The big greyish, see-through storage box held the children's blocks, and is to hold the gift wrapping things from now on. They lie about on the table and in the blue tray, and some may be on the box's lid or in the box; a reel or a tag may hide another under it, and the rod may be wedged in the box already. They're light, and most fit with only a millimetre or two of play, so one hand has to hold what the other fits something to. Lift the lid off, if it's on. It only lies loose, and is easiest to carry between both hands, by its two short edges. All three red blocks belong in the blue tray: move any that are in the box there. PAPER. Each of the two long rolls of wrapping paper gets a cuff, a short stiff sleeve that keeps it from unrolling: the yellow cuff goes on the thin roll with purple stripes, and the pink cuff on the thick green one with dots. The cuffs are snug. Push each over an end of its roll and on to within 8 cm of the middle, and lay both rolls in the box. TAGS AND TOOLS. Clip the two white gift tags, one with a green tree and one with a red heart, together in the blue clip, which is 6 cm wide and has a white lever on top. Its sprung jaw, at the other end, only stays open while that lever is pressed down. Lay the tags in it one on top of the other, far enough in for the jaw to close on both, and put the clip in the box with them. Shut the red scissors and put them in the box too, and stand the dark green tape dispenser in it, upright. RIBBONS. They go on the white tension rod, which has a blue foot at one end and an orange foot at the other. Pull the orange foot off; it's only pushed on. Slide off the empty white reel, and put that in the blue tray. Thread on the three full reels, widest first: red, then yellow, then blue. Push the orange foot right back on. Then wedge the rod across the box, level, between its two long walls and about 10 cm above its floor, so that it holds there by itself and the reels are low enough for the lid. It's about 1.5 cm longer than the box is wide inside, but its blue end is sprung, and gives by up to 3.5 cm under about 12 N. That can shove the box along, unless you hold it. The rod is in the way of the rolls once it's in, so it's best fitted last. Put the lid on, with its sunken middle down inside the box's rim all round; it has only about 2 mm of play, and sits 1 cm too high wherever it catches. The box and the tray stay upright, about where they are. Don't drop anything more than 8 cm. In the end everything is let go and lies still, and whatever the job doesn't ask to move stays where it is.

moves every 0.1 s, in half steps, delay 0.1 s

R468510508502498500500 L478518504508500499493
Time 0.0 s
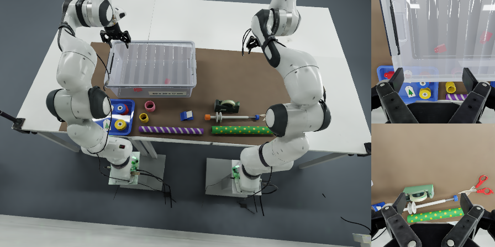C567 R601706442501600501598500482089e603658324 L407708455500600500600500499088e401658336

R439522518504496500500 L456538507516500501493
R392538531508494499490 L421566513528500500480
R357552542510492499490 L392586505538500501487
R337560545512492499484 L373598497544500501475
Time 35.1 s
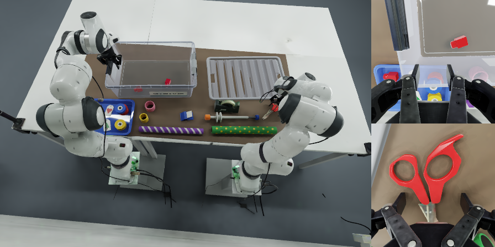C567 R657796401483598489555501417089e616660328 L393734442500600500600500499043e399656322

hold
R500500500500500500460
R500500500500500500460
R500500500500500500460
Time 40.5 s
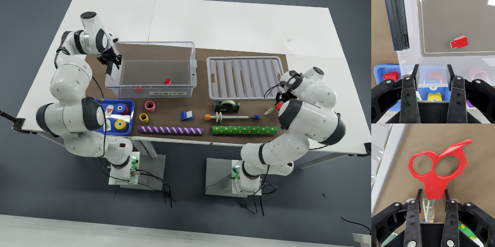C567 R658783401482598492555504417037e614657320 L393734442500600500600500499043e399656322

R506502494496502496490
R504502494
R502502496
hold
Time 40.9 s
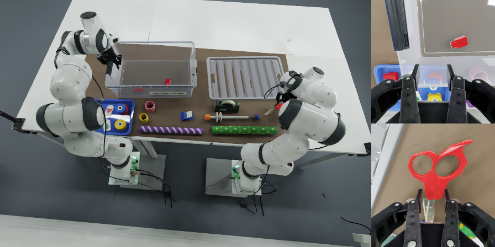C567 R658783400483598490555502417037e614657320 L393734442500600500600500499043e399656322

hold
hold
hold
R490472505
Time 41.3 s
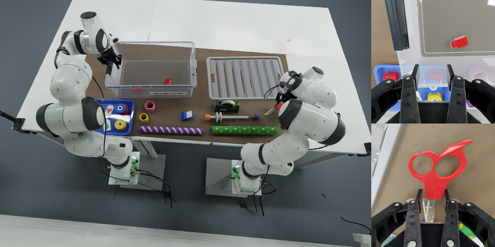C567 R658783400483598490555501416037e613657319 L393734442500600500600500499043e399656322

R481442509
R455398519
R434362531
R416342536
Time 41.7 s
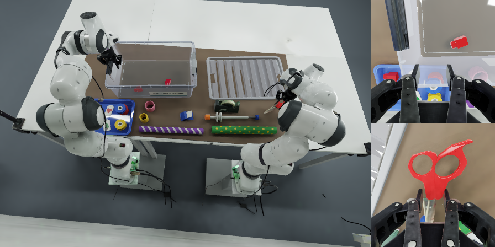C567 R654774402482598489554500416037e611657316 L393734442500600500600500499043e399656322

R408336538
R406338537
R408344538
R397366545502502500490
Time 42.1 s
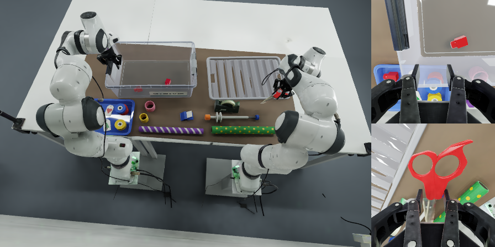C567 R640750407483598489554500416037e607655308 L393734442500600500600500499043e399656322

R381384554502506504490
R358424564505512508490
R340456571507518512490
R331480574507522512490
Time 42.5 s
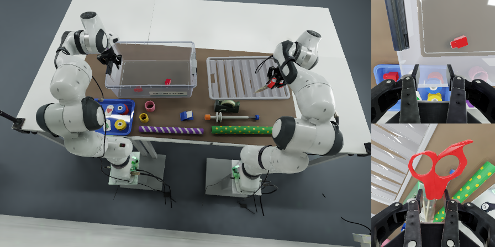C567 R621735415483598491550501413037e604655305 L393734442500600500600500499043e399656322

R329492576507524514490
R329498582507524514490
R329500586507524516490
R330500588507524516490
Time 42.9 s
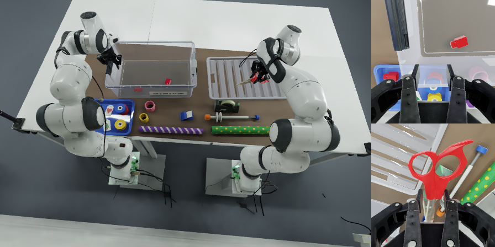C567 R596734423480598496539504408037e602655307 L393734442500600500600500499043e399656322

R328500590507524516490
R328500590507526516490
R326498592507526516490
R326498590507526516490
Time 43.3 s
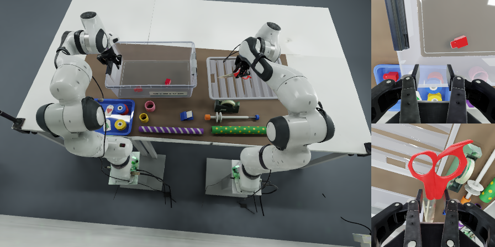C567 R571734433477597503526509404037e600656313 L393734442500600500600500499043e399656322

R324498590505524518490
R322496590505524518490
R322496592505524518490
R324498594505524516490
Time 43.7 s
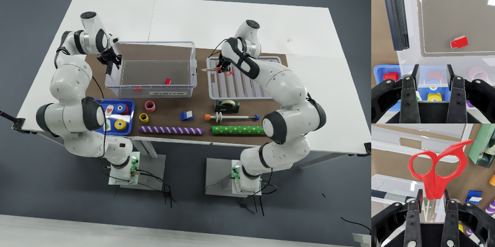C567 R545734443472596509513513402037e597658323 L393734442500600500600500499043e399656322

R328498594505524514490
R328500596507524514490
R326500598507524514490
R326500598507524514490
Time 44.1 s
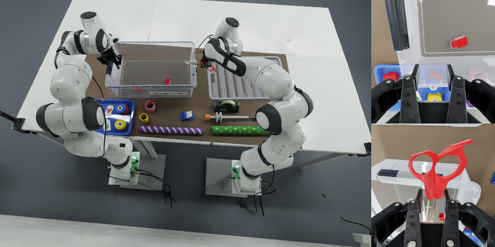C567 R521734452470594516499516401037e592663335 L393734442500600500600500499043e399656322

R324498598505524514490
R324502598505526514490
R324504600505526514490
R352550592499520508490
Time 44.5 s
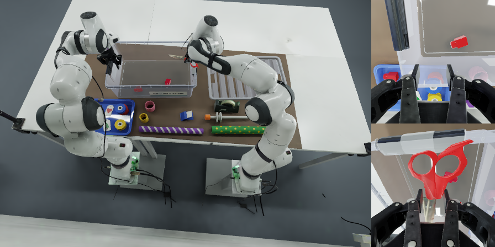C567 R495734462469593522486518403037e583673348 L393734442500600500600500499043e399656322

R380592584492516501490
R430638565481508493490
R468664552477502490490
R493668543477500488490
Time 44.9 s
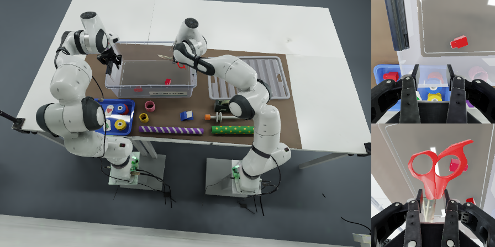C567 R481751467474595516481511402037e572689360 L393734442500600500600500499043e399656322

R504662536479498487490
R502636528483498491490
R498614524488496495490
R496588522494496498490
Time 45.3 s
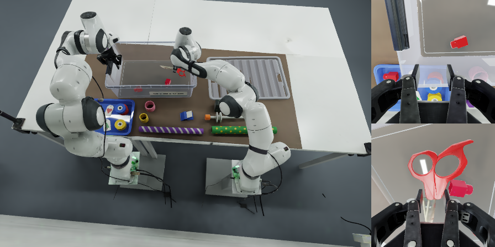C567 R483775469481598505481502402037e566704368 L393734442500600500600500499043e399656322

R495568520
R497554518
R499546516
R499544518502496504490
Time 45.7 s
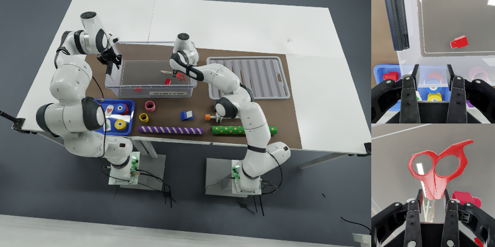C567 R482785469483598503481500402037e564712370 L393734442500600500600500499043e399656322

R499546518504496504490
R499536518504496504490
R499526516504496504490
R501514514502494504490
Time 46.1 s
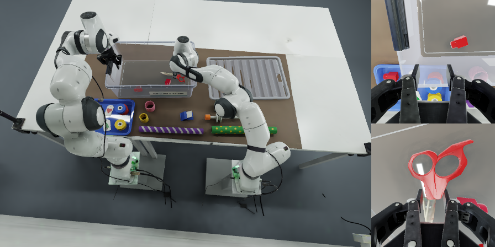C567 R482790470483598503480500402037e563714370 L393734442500600500600500499043e399656322

R501506514502494504490
R501504514502494504490
R501504514502494504490
R501504514502496504490
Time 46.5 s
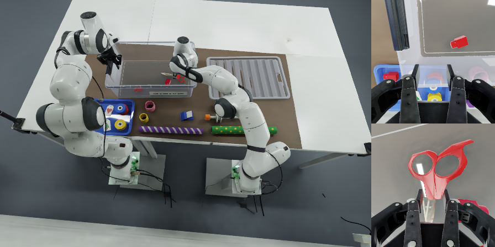C567 R482791470483598503482500402037e563714371 L393734442500600500600500499043e399656322

R499504512
R499504508
R498502504
hold
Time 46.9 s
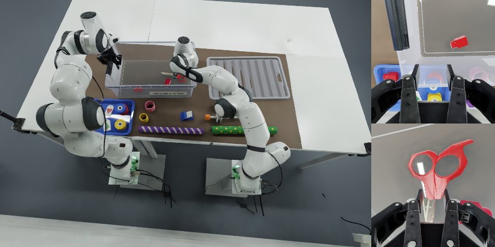C567 R483791472482598505483501401037e563715371 L393734442500600500600500499043e399656322

hold
R496498496
R496498496
R496498496
R498500496
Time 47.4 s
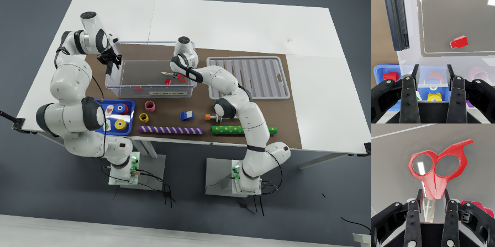C567 R483791472482598505483502401037e564716371 L393734442500600500600500499043e399656322

hold
hold
hold
hold
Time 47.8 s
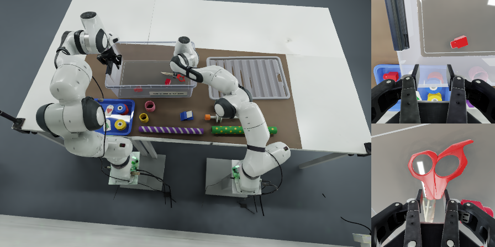C567 R482791472481598504483501402037e564716371 L393734442500600500600500499043e399656322

hold
R500500498500500500522
R500500498500500500522
R500500498500500500522
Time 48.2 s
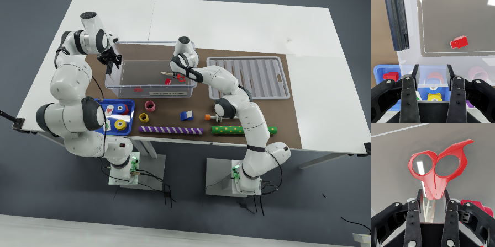C567 R482791472481598504483501402043e564716371 L393734442500600500600500499043e399656322

R500500498500500500516
hold
hold
hold
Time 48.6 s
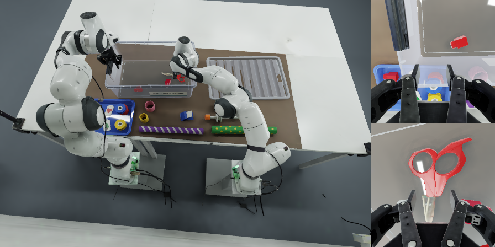C567 R482791472481598504483501402059e564716371 L393734442500600500600500499043e399656322

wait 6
R502496500
R502496500
R502496500
R502496500
R502498498
hold
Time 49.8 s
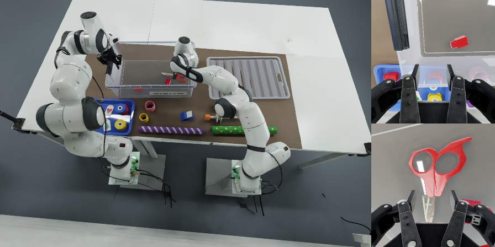C567 R482791472481598504483501402059e564715371 L393734442500600500600500499043e399656322

hold
hold
hold
hold
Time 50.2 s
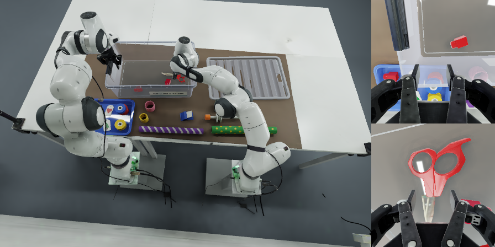C567 R482791471481598504483501402059e564715371 L393734442500600500600500499043e399656322

hold
R506468500 L528516504502502500500
R510438499502500502500 L555530508506502500500
R512390499508502505500 L597554515510506499505
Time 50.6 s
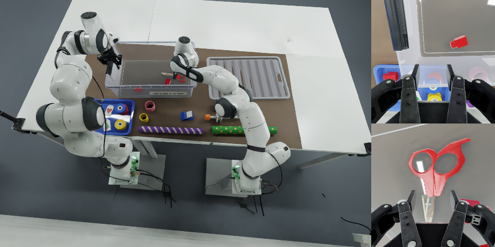C567 R482789472480598505482501402059e565712370 L395735442500600500600500499043e399656322

R512354495513502507500 L628570519514506499505
R509330491517502511500 L648582520516508499509
R509322487519502513500 L654586520516508497500
R535336480517500511500 L652588522514508495507
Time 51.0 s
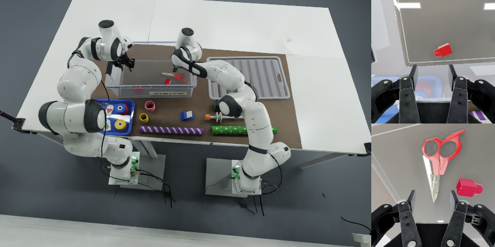C567 R483765473475596513481509402059e569699366 L415746445500600508600501493052e401656323

R562354474515496507500 L650588526514508495500
R608404465508490499500 L651592532514508495506
R643442458502484494500 L651594536514508495500
R665474453497482488500 L651596538512508497507
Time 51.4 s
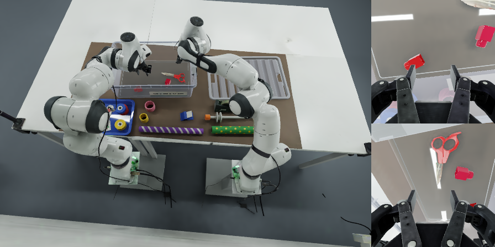C567 R494745470472594518484514402059e578682358 L438757446502599516599500488058e404657327

R673490450497480486500 L649598540512508497500
R671492446495480486500 L641598542512508499507
R668490442495478486500 L635600545512506499500
R666484442493478486500 L599592547508504499500
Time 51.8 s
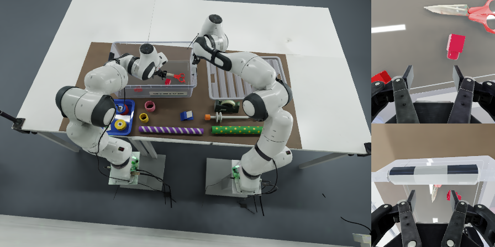C567 R521744465477596514495513401059e588671348 L460771449504597523598501482065e409659337

R667482444495478486500 L567586547
R667480446495480486500 L533560544
R667480450495480486500 L515536537
R665478451495480486500 L506518532
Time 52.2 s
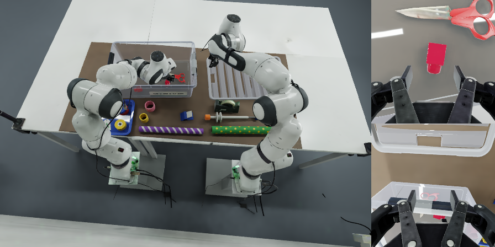C567 R547742458483598508507510401059e595664339 L468781451505597524598500480065e413662345

R665476453495480486500 L504506526
R663476455495480488500 L502504524
R663476457495478486500 L502506522
R666476459495478486500 L501510518
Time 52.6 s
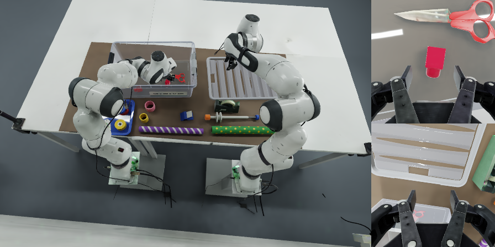C567 R573740451489599504517506402059e600660331 L468780453504597525598500481065e413663347

R666476461497478484500 L501512514
R664476465497480482500 L501510510
R662476465497480482500 L502506506
R636478471497482484500
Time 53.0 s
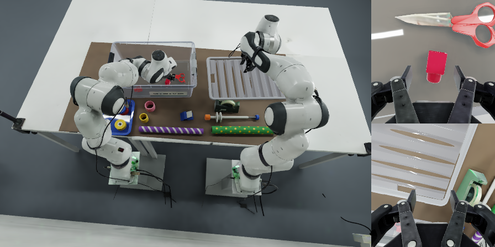C567 R598738444493600500528502404059e603658325 L468782455504597525598500482065e414663349

R611480478499484486500 L502496498
R569482489499490488500 L500494496
R538486497499494490500 L500496496
R518486501499496490500 L500496494
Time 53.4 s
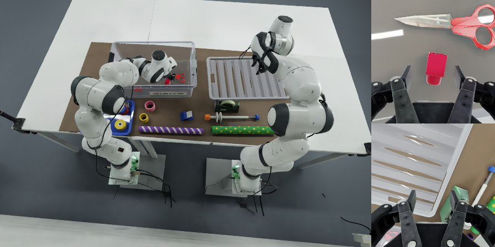C567 R610737441496600499533501405059e604657323 L468782455504597525598500482065e414664350

R512486505499496490500 L500496494
R512486505499498492500 L500496494
R510486505499498492500 L498496494
R506486506502498494500 L498496496
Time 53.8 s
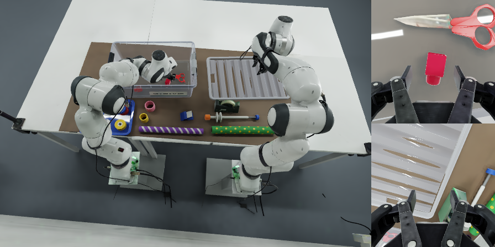C567 R611737441498600499533500406059e604657322 L468782455504597525598500482065e414664350

R505488508 L496496496
R500490506 L496496496
R500496506 L496496496
R498500504 L498498496
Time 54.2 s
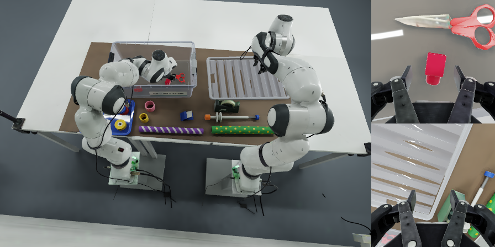C567 R612735441500600500534500406059e604657322 L468782455504597525598500482065e414664349

L498498494
R500504502 L498500494
R500504502 L498502494
R500504502
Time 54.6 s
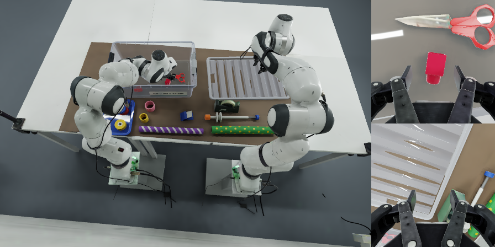C567 R611735441500600500535500406059e604657322 L468781455504597525598500482065e414663349

R500504502
R500504502
R500504502
R500504502
hold
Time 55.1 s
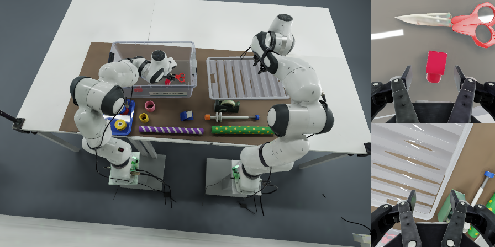C567 R611735441500600500535500406059e604657322 L468782454504597525598500482065e413663349

hold
hold
hold
hold
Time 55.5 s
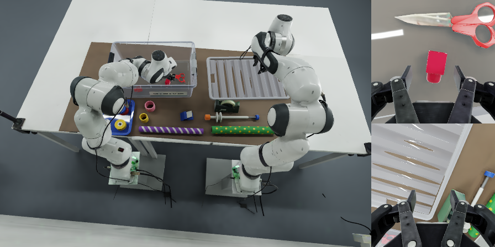C567 R611735441500600500534500406059e604657323 L468782455504597525598500482065e414663349

L505520508500506498500
L507540512500510498500
L509558515500514498500
L511572521500518500500
L511562521498516500500
L509546519498512500500
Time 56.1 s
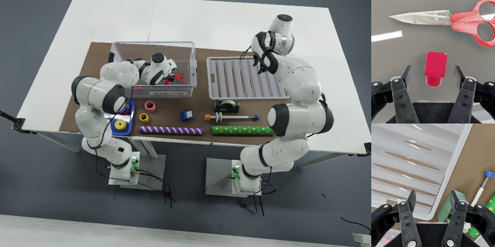C567 R611735441500600500534500406059e604657323 L468788455506597525597500477065e414664351

L507528518500510500500
L507514520500508500500
L507510518500506500500
L507510518500506500500
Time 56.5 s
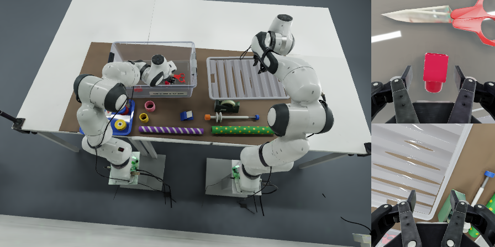C567 R611735441500600500534500406059e604657323 L469790455507597525597500476065e415666354

L507512516
L507512512
L505510508500502500460
L504506504500500500460
